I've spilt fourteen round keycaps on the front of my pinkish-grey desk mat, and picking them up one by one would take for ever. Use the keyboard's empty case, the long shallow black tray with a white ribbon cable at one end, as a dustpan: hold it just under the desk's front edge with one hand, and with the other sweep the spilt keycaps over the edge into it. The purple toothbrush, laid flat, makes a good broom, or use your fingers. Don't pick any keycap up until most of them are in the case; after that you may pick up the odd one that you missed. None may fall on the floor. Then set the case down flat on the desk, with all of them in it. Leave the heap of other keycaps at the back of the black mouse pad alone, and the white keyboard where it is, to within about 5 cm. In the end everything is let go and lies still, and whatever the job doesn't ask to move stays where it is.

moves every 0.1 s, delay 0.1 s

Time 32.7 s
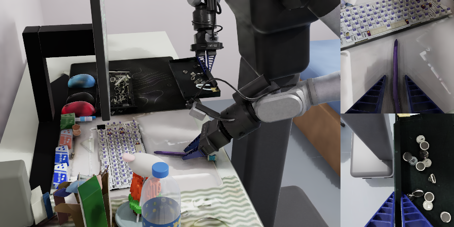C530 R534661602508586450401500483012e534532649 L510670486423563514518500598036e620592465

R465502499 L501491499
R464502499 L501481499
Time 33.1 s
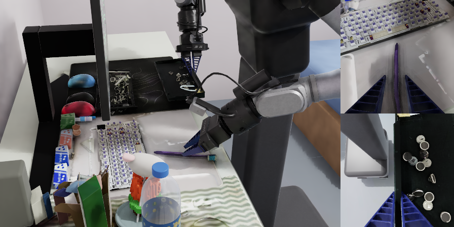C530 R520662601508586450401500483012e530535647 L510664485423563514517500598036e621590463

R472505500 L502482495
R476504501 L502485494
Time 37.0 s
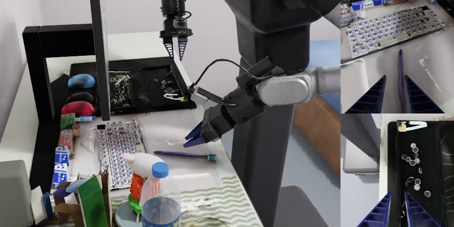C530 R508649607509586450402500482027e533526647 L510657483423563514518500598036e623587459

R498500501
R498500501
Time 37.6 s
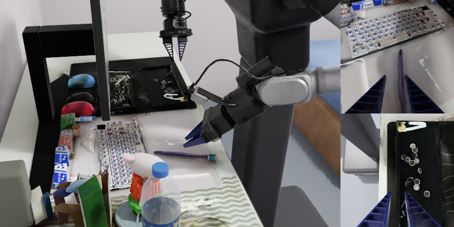C530 R508649607509586450402500482027e533526647 L510657483423563514518500598036e623587459

hold
hold
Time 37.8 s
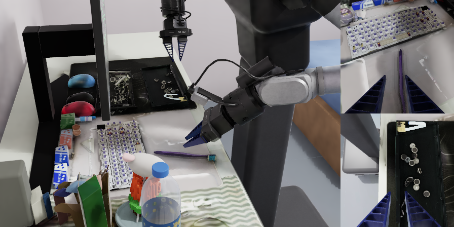C530 R508649607509586450402500482027e533526647 L510657483423563514518500598036e623587459

hold
hold
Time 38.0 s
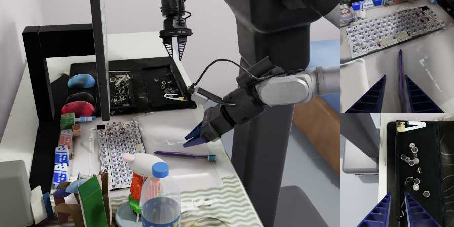C530 R508649607509586450402500482027e533526647 L510657483423563514518500598036e623587459

hold
hold
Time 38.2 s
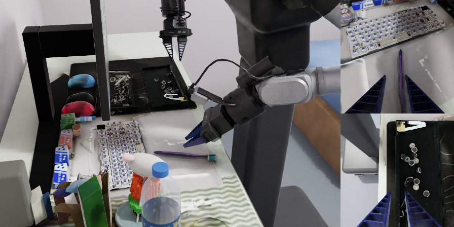C530 R508649607509586450402500482027e533526647 L510657483423563514518500598036e623587459

done
